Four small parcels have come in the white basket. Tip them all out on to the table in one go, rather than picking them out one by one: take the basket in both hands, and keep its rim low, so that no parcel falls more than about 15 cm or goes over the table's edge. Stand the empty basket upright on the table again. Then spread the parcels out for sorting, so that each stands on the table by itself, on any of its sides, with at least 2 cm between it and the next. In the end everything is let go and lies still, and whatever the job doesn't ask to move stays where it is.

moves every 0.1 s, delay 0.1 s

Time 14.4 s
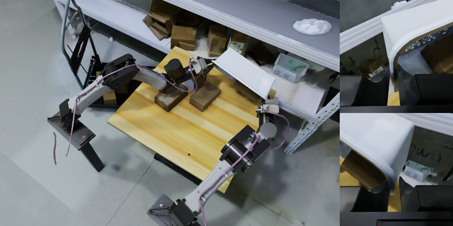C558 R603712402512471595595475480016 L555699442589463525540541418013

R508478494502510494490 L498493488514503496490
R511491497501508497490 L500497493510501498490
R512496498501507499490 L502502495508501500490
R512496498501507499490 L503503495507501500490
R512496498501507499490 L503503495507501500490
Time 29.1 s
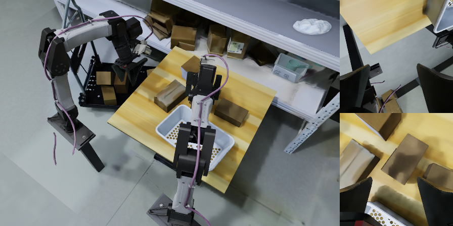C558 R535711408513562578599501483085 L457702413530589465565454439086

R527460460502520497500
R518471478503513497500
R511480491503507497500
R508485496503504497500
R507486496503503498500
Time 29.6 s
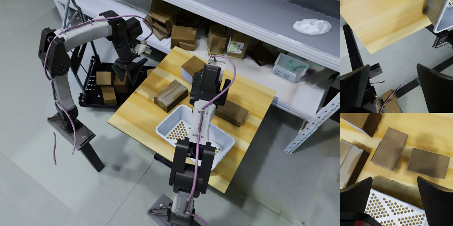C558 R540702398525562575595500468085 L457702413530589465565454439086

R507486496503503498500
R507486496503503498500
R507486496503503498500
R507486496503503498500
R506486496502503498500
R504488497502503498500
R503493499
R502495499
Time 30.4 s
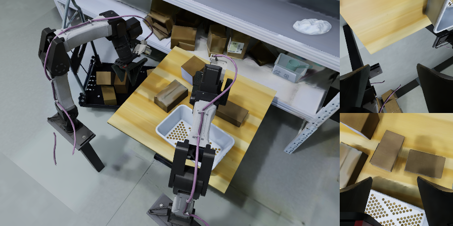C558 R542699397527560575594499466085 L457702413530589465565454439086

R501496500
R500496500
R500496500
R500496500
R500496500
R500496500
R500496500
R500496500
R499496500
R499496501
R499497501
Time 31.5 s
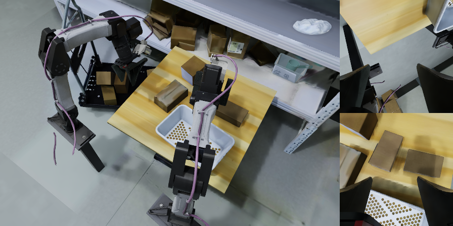C558 R542699397529560575594499465085 L457702413530589465565454439086

R499497501
R499497501
R499497501
R499497502
R499497502
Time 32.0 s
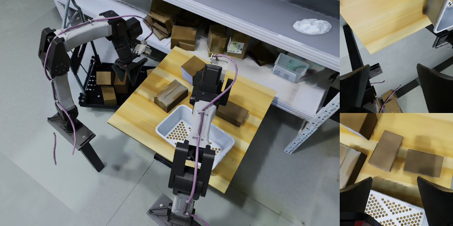C558 R542699397529560575594499465085 L457702413530589465565454439086

R499497502
R499497502
R499497502
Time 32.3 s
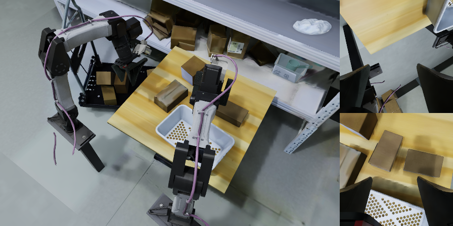C558 R542699397529560575594499465085 L457702413530589465565454439086

done
